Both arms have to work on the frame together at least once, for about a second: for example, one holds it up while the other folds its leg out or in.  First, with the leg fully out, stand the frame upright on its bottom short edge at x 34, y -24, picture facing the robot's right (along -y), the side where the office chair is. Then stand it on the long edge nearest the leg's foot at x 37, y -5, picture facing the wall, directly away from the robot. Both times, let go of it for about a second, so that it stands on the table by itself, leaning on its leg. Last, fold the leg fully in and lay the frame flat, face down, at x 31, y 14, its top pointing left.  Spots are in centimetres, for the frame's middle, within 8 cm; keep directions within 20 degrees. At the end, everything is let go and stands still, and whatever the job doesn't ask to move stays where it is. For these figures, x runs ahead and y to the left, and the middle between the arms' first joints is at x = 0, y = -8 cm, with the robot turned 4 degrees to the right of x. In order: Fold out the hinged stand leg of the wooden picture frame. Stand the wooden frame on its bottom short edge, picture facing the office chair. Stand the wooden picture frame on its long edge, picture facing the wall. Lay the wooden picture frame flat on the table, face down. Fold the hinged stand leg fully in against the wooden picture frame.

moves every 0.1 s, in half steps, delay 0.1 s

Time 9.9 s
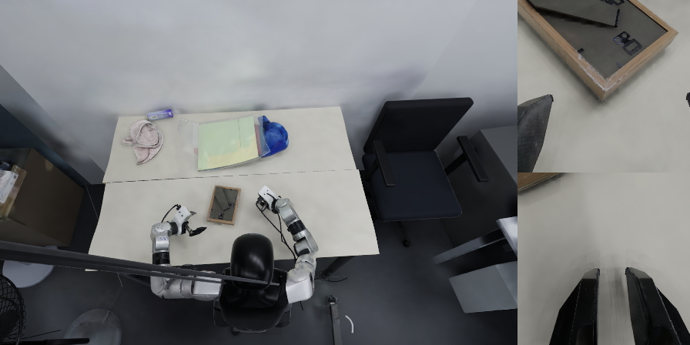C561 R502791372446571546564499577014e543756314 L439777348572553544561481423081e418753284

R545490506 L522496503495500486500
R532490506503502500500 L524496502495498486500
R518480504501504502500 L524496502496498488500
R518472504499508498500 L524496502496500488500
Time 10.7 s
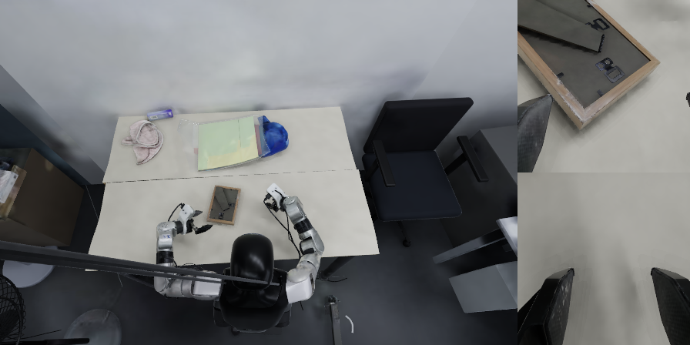C561 R510785372454576546570499572051e546753315 L446776349578545544559469425081e420755285

R474488492475536484506 L524496502496500488500
R478492491477536483500 L521496501496500488500
R496498495483528485500 L516496501496500491500
R497496500490520490500 L513500500496500495500
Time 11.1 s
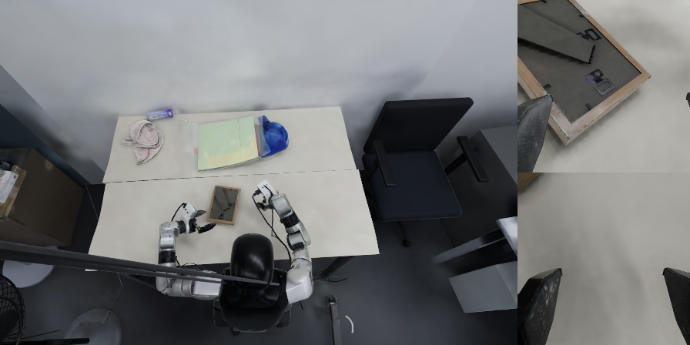C561 R503783370468585542581501559061e535750320 L449775350580541543558464427081e421756286

R496492505495514494500 L511498501
R485490504496508498500 L510500500
R483492501496504501500 L508500501499500496500
R481492502496504501500 L508500501
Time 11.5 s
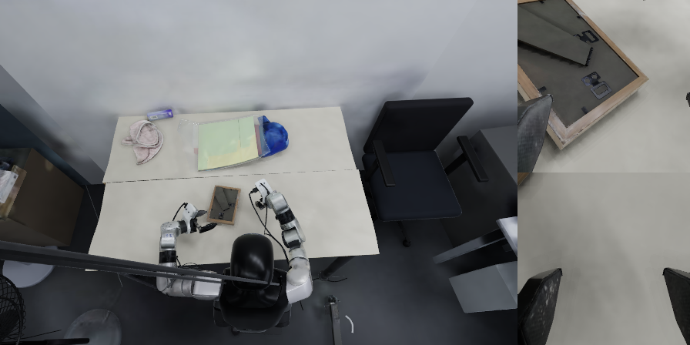C561 R502782371476588541585499552061e530747322 L450775350581540543558463427081e421757286

R481490502 L508500501
R481490502497504500500 L507502500
R488492501 L507500500
R491494502 L507500500
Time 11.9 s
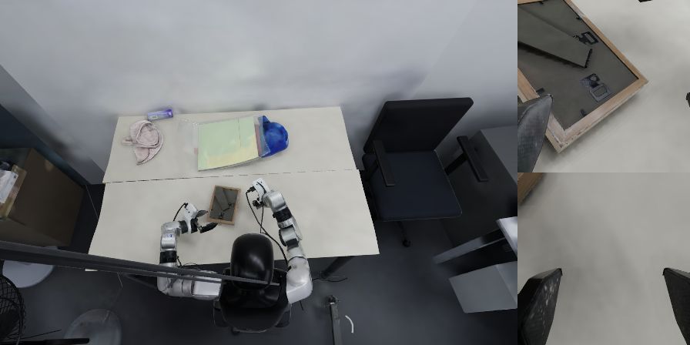C561 R499782371478589540587499550061e528745323 L451775350581539544558462428081e421757286

R497494502 L506500498
R497492502 L504500499
R495492504 L504500499
R495492504
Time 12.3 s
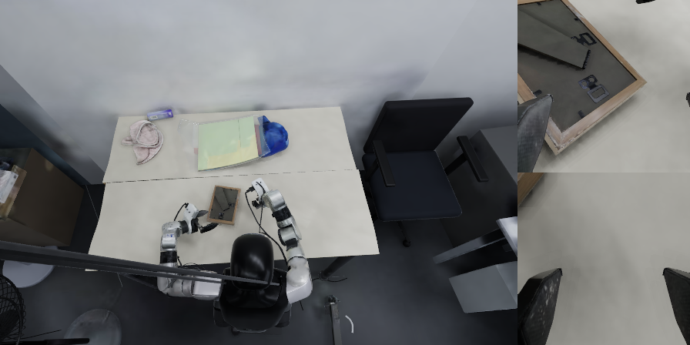C561 R499782371479590539587499550061e527745323 L452775350581539544557462427081e421757286

R498494504
R500496503
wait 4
L481514515501500514500
L465528530505498529500
